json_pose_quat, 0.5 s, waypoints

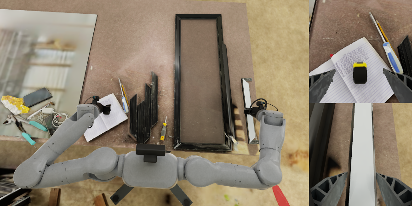R 381 -610 54, 50 2 -87, 3 -100 -1, 44. L 322 319 135, 45 0 -90, 0 -100 0, 82. Camera 35 -16 1202, 29 2 -96, 6 -100 0
{"right": {"position": [0.381, -0.610, 0.054], "rotation": [0.007, -0.966, -0.012, -0.258], "gripper": 0.044}, "left": {"position": [0.322, 0.319, 0.135], "rotation": [0.001, -0.974, -0.002, -0.229], "gripper": 0.082}}

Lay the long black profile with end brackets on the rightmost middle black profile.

{"right": {"position": [0.411, -0.450, 0.085], "rotation": [0.005, -0.966, -0.009, -0.258], "gripper": 0.000}}
